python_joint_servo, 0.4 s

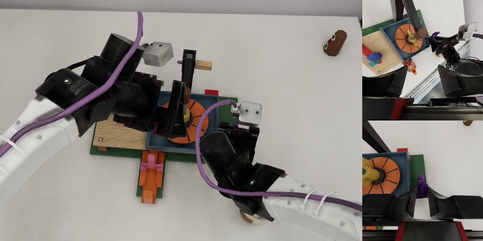R joints 46 87 44 -2 47 36, 323 -133 81, 85 -17 -50, -19 -98 2, 32. L joints -34 94 89 -46 19 -18, 306 26 207, 31 -59 -75, -45 -78 43, 91. Camera -12 22 863, 44 -4 -90, -1 -100 4
right.servo_j([0.800, 1.527, 0.764, -0.042, 0.828, 0.622])
right.gripper.move(0.032)
left.servo_j([-0.588, 1.649, 1.545, -0.801, 0.323, -0.315])
left.gripper.move(0.091)

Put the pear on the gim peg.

right.servo_j([0.805, 1.512, 0.759, -0.034, 0.837, 0.613])
right.gripper.move(0.033)
